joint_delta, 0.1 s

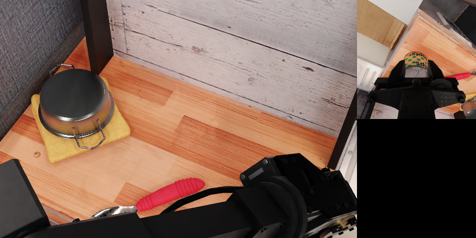R joints -33 0 35 14 54 -75, 242 -117 82, 18 12 -98, -54 84 0, 37. Camera -8 -122 620, 52 25 -82, 43 -90 0

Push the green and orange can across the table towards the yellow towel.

R511515493470494533499
